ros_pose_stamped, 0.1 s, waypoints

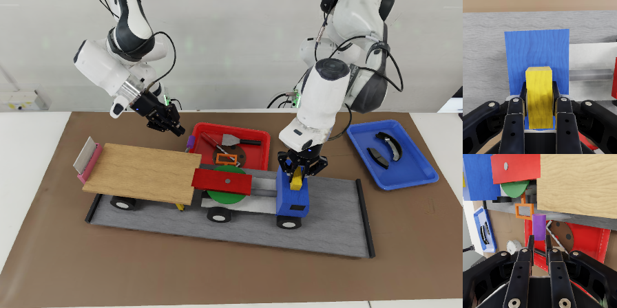R 463 -203 249, 20 68 -71, -12 -70 -70, 16. L 642 146 242, 18 -3 -98, -17 -99 -1, 28. Camera 1029 -78 907, -58 5 -81, 4 100 3
right_pose: {position: {x: 0.4632, y: -0.2027, z: 0.2491}, orientation: {x: -0.919, y: 0.093, z: -0.071, w: 0.376}}
right_gripper: {position: 0.0161}
left_pose: {position: {x: 0.6421, y: 0.1463, z: 0.2423}, orientation: {x: 0.992, y: -0.083, z: 0.093, w: 0.005}}
left_gripper: {position: 0.0276}

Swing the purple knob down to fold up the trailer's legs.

right_pose: {position: {x: 0.4714, y: -0.1782, z: 0.2267}, orientation: {x: -0.920, y: 0.093, z: -0.070, w: 0.375}}
right_gripper: {position: 0.0158}
left_gripper: {position: 0.0004}
